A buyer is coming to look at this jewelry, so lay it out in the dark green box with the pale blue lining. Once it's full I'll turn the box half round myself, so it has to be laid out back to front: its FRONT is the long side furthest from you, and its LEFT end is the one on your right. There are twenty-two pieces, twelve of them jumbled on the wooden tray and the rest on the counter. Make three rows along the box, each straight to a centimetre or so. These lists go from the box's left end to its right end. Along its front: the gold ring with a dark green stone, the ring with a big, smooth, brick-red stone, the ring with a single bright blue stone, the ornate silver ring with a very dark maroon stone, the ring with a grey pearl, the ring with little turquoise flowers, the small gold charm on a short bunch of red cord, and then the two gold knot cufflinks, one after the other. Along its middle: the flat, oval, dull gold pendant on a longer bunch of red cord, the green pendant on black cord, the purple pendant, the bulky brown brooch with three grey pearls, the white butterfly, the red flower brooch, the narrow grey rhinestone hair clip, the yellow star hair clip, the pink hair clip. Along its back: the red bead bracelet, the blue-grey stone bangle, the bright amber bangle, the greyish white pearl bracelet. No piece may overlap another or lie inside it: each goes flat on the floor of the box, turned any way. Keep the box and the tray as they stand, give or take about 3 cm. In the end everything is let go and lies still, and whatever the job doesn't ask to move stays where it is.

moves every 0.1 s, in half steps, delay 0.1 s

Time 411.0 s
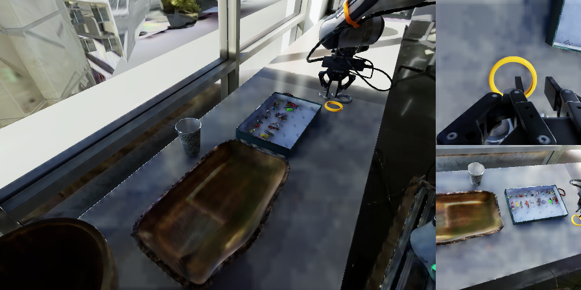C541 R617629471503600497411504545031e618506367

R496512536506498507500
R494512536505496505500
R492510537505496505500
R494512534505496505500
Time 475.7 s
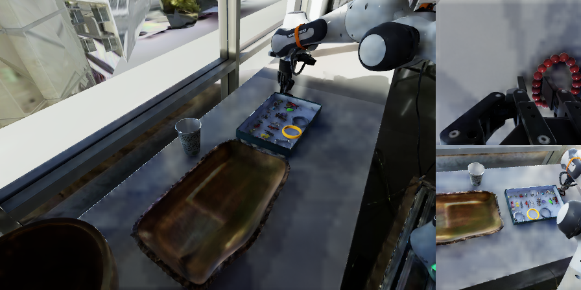C541 R574643504500600500520500402025e611549393

R503500493
R501500496
hold
hold
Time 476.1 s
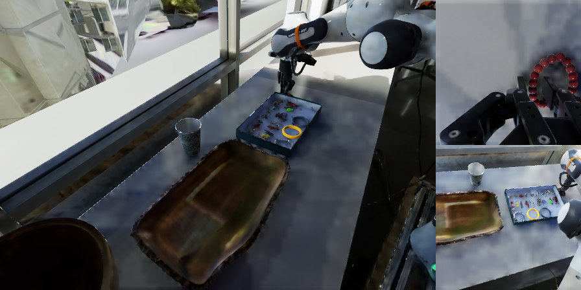C541 R574643503500600500520500402025e611547392

hold
hold
R500500502500500500475
R500500502500500500475
R500500502500500500478
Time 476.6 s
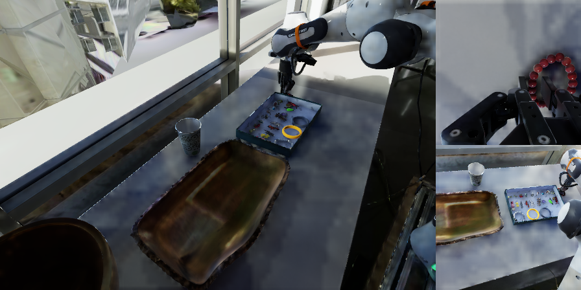C541 R574643503500600500520500402017e611547392

R500500502500500500488
R500500502500500500490
R500500502500500500490
R500500502500500500490
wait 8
R500476502
R500452500
R502428500
R503410495
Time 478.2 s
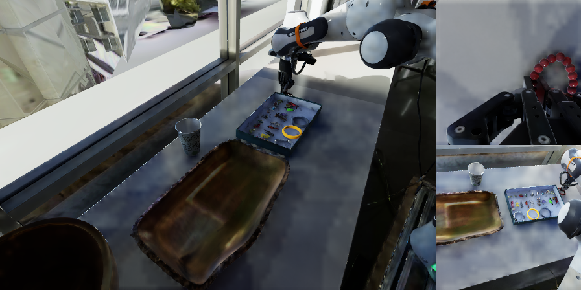C541 R574640504500600500520500402011e611546392

R509404484498512499490
R516408470498524499490
R523426449498536499490
R531444429496542499490
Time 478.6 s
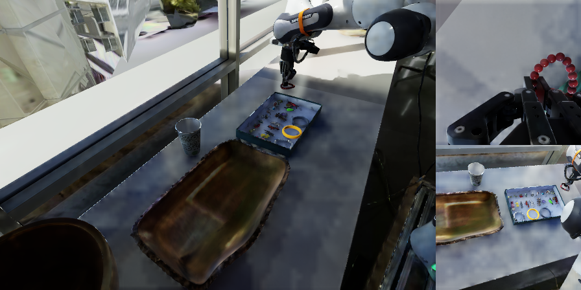C541 R575629504500600501515501401011e611540390

R535460412496544499490
R535468404498544500490
R534476400499546502490
R535482395501546504490
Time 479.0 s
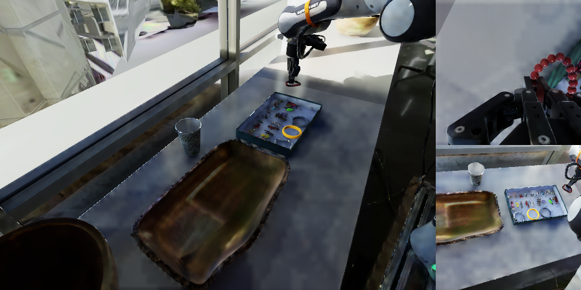C541 R581624495503600499494500400011e613527384

R535488393501546506490
R534492391501546506490
R534496391501548506490
R533500394501548506490
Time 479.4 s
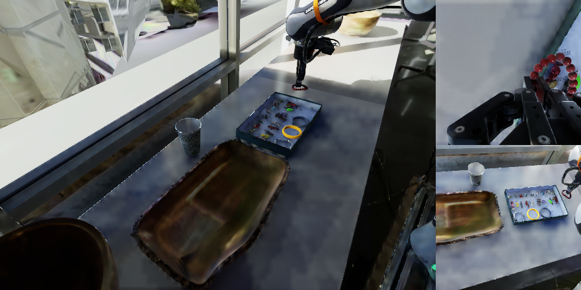C541 R586624484503600499475500403011e614516376

R522498417501536506490
R519502424501532506490
R515504433504532507490
R515506439504530507490
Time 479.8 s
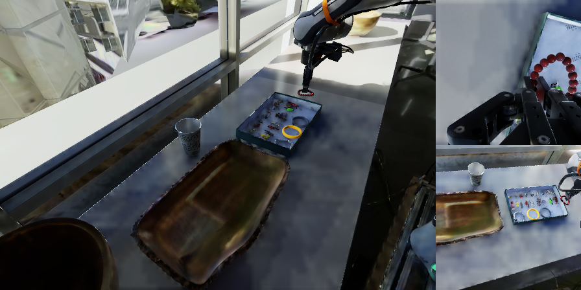C541 R590625476503600498462500408011e616510371

R509502451503524505490
R505504458503522505490
R502504465503522505490
R501506469503520505490
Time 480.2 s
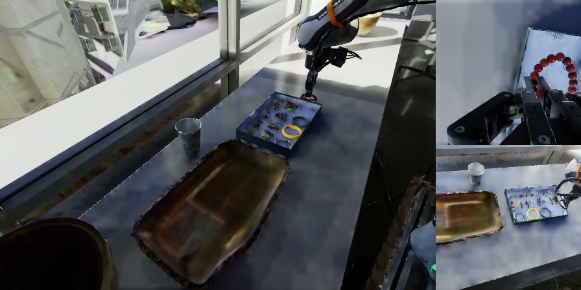C541 R592627470503600499453500412011e617507368

R501508471503518505490
R500506473503518505490
R500506473503518505490
R498504474501518506490
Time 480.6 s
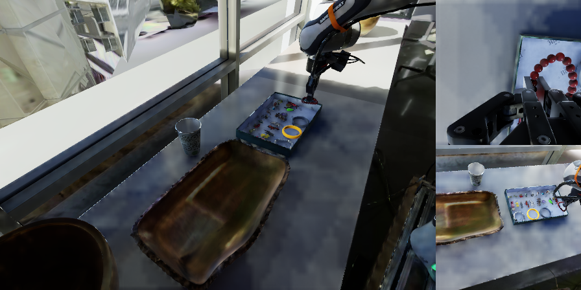C541 R593630468503600499448500414011e617506367

R497500476502516508490
R495496481504512507490
R494492485503510505490
R495490487503508505490
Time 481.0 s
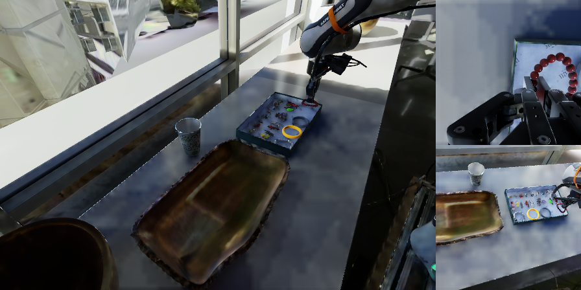C541 R594631467503600498445500416011e617506367

R493488487503508505490
R495490487503508505490
R495490487503506503490
R498492490
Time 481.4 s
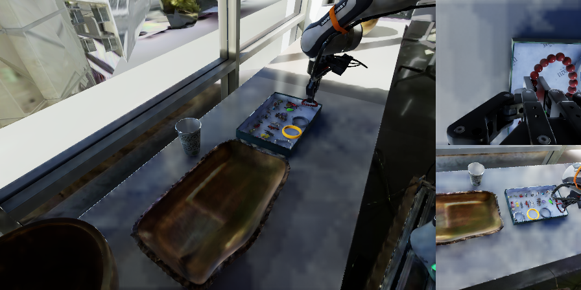C541 R593630466501600499443500418011e617505366

R499496494
hold
hold
R501504504
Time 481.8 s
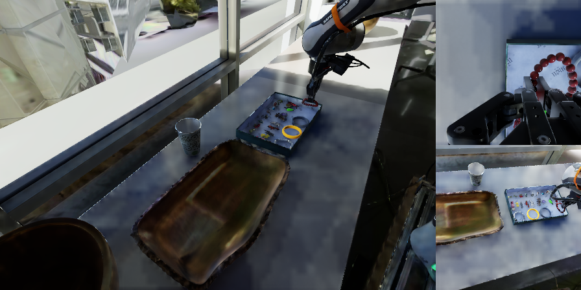C541 R593629464500600500442500418011e617504364

R499504504
R499502504
R499502504
R499502504
R499502504
R499502504
R497520507500498500490
R498538509500494500490
R498538509
R496544507498492500490
R494540508499492502490
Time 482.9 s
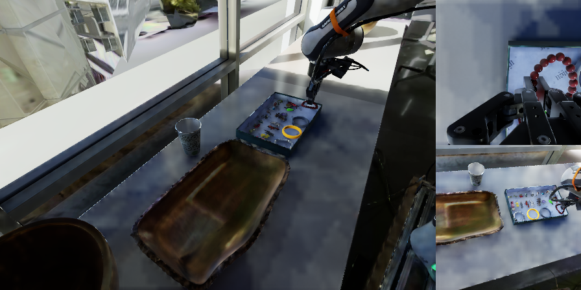C541 R594634465501600500443501418011e616506366

R492536510499492502490
R493530512499492502490
R493526512500492502490
R493524512500494502490
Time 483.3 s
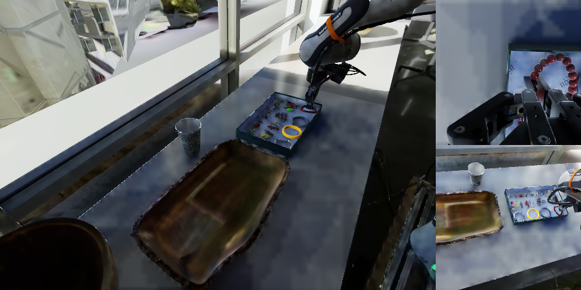C541 R593638465501600500445500417011e615507368

R494520510
R494518510
R494516510
R494514508
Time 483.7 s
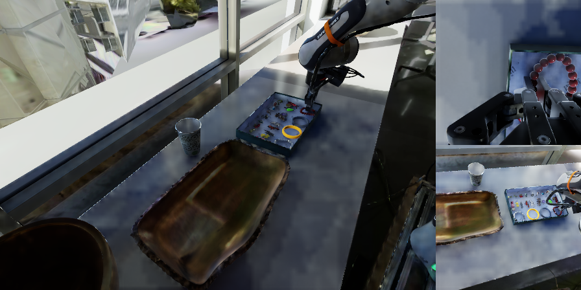C541 R593641465502600500445501416011e615509369

R495512505
R495508505
R495506505
R495504505
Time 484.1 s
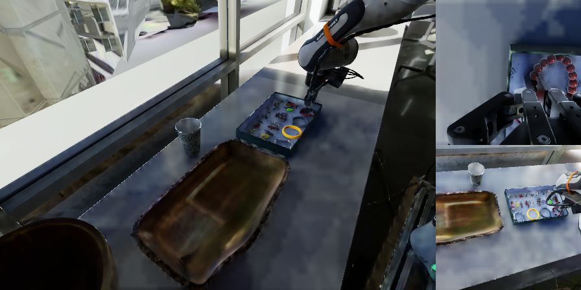C541 R593642465502600500445501416011e614509369

R495504505
R497504505
R499504506
R501502506
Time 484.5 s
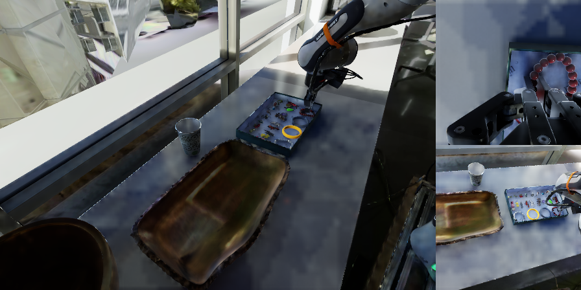C541 R593642465501600500446500416011e614509370

R501502504
hold
hold
R498500499500500500514
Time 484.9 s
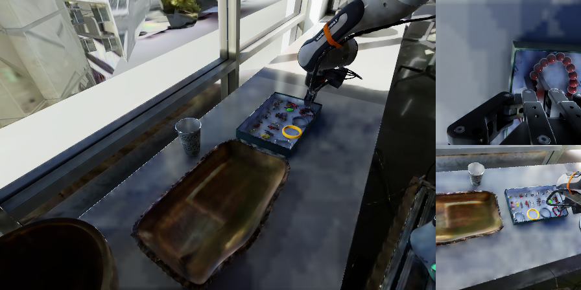C541 R593642466500600500447500415011e615510370

R500500498500500500507
R500500498500500500507
hold
hold
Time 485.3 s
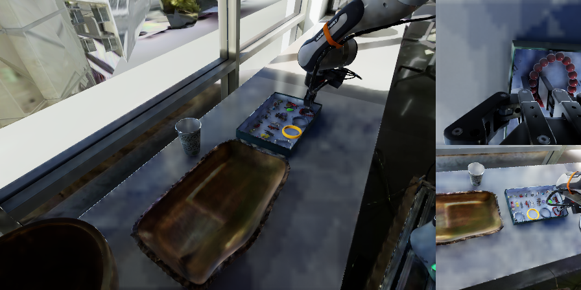C541 R593642466500600500447500415017e615510370

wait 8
R501476498
R501452498
R501428496
R503410493
R504400489
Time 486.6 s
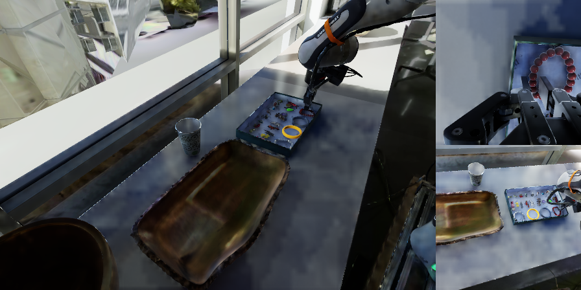C541 R592637467499600501447501415017e616508368

R505400487
R507402484495502495540
R506406482494502493540
R506408482496502493540
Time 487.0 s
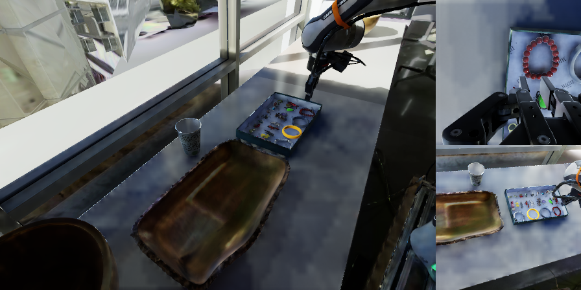C541 R590626467497600501447499415025e618503364

R504410481498504492540
R503410479498504490540
R503410477498504490538
R491390471496504491529
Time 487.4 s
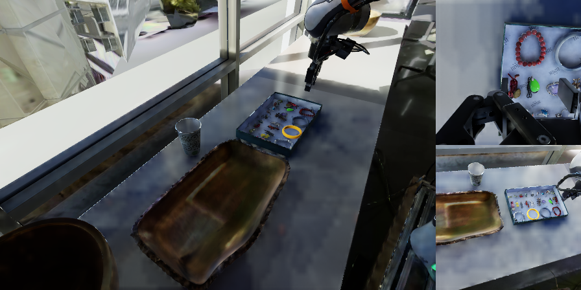C541 R588612465496600501447499415069e620499358

R482368465496506491519
R465356455498506490509
R455352447500506490500
R440366434500508490500
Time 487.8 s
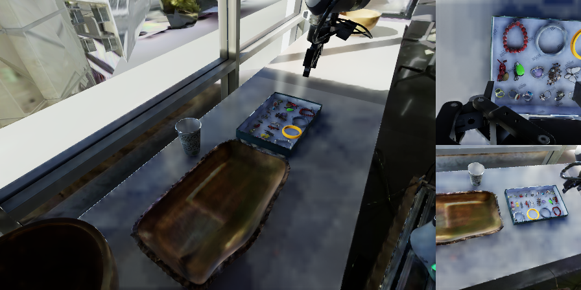C541 R583597462496600500446498416088e622496353

R430380426498508490500
R430412428498508490500
R436440435500506490500
R448460442500506490500
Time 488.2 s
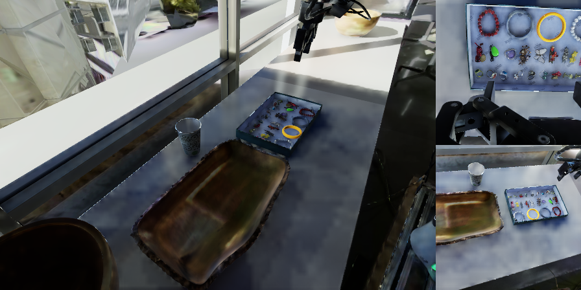C541 R569580452496600500445497417088e623493345

R468474458500506490500
R477484462500506490500
R485488469500506490500
R487490470500506490500
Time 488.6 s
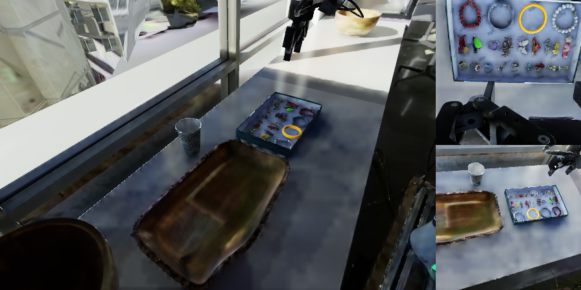C541 R559578446495600500445497417088e622492343

R497490476500506490500
R499496478500506490500
R504498481502506489500
R504502481502506489500
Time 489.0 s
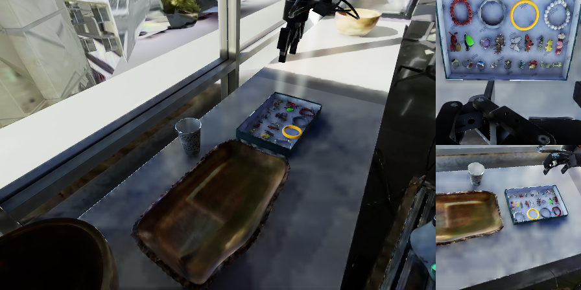C541 R555578443495600499444497417088e621492343

R506504482502504489500
R506508482502504489500
R507508484502504489500
R505510485502506489500
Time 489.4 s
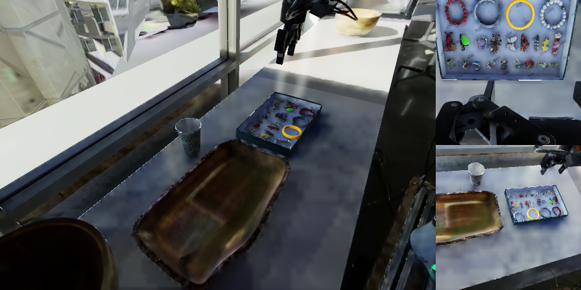C541 R553578441496600499444497417088e621492342

R508506490502506491500
R511504493502504491500
R516502498504504491500
R516502498504504491500
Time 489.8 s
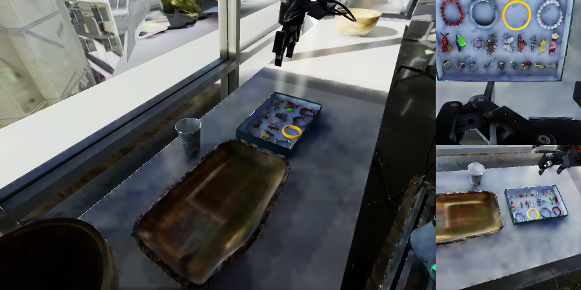C541 R552579440496600498443496418088e621492342

R516502498504504491500
R516502498502504491500
R512502497503504493500
R509500496
R507498496
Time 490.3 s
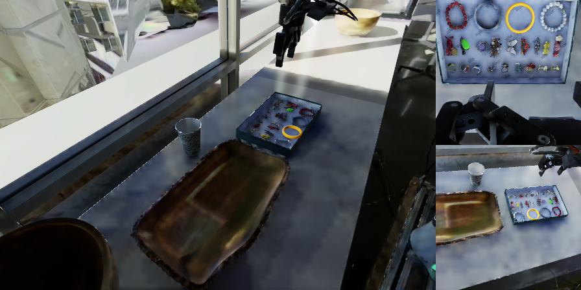C541 R553580440499600500442499419088e620492342

R505496497
R503496497
R503496497
R503496497
R503498497
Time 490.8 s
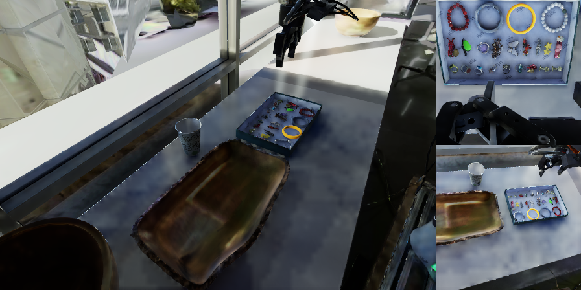C541 R554579440500600500442500419088e621492342

R503498497
hold
hold
hold
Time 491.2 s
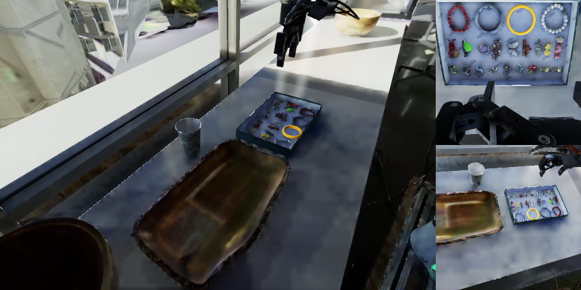C541 R554579440500600500441500419088e621492341

hold
hold
hold
hold
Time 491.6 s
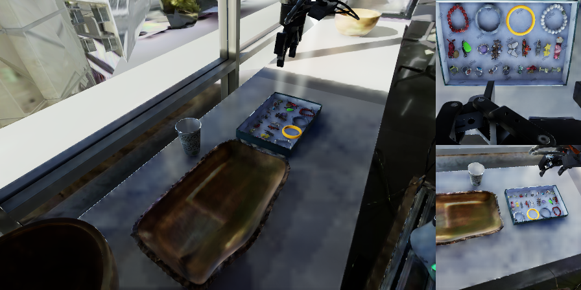C541 R554579439500600500441500419088e621492341

hold
hold
hold
hold
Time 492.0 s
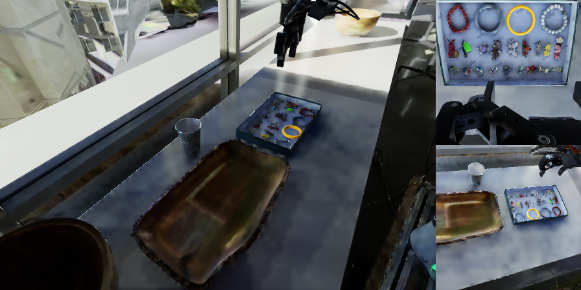C541 R554579439500600500441500419088e621492341

hold
hold
hold
hold
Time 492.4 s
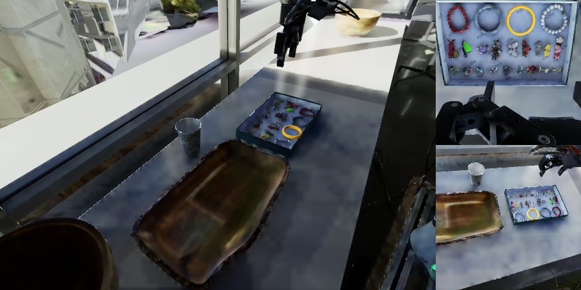C541 R554579439500600500441500419088e621492341

done
